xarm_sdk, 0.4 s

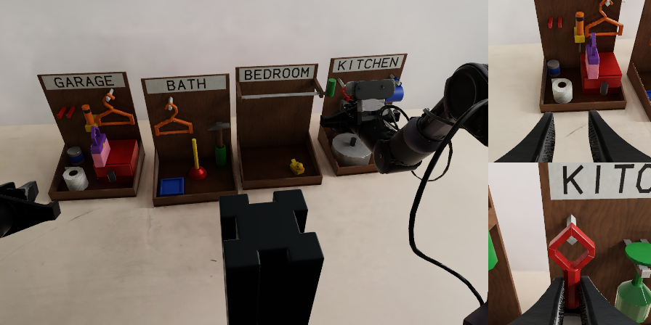R 544 -285 146, 98 7 -18, 7 -100 -1, 11. L 278 301 190, 94 0 -34, 0 -100 0, 25. Camera -132 -8 579, 76 -5 -65, -7 -100 0
right.set_servo_cartesian([544.4, -285.4, 146.4, -176.2, -79.3, 0.4])
right.set_gripper_position(91)
left.set_servo_cartesian([277.8, 300.7, 189.7, -179.8, -70.2, -0.4])
left.set_gripper_position(213)

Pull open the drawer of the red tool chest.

right.set_servo_cartesian([545.3, -288.5, 145.3, -178.7, -79.8, 2.7])
right.set_gripper_position(0)
left.set_servo_cartesian([277.8, 300.8, 189.7, -180.0, -70.2, -0.2])
